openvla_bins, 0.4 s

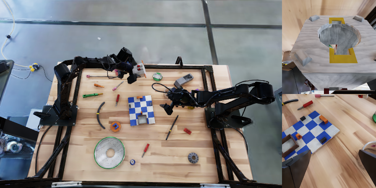R 144 39 1017, -66 0 75, 55 -68 48, 80. L -18 -149 1105, 68 13 72, -18 -93 33, 74. Camera 1024, 1 -42 -91

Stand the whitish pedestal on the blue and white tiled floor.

128 128 128 128 128 128 255 132 140 117 170 140 162 104
